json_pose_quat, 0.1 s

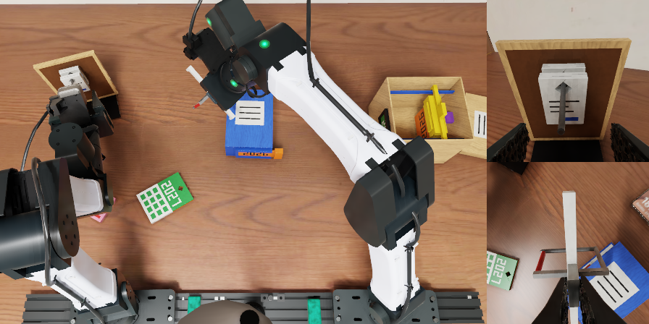R 397 75 195, 24 41 -88, 76 -64 -9, 8. L 407 358 135, 94 28 -19, 28 -96 -1, 58. Camera 3 20 883, 34 0 -94, 0 -100 0
{"right": {"position": [0.397, 0.075, 0.195], "rotation": [0.142, -0.883, -0.400, -0.201], "gripper": 0.008}, "left": {"position": [0.407, 0.358, 0.135], "rotation": [0.095, -0.766, -0.105, -0.628], "gripper": 0.058}}

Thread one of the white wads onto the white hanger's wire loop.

{"right": {"rotation": [0.141, -0.883, -0.400, -0.200], "gripper": 0.000}, "left": {"position": [0.415, 0.363, 0.134], "rotation": [0.092, -0.764, -0.114, -0.628]}}
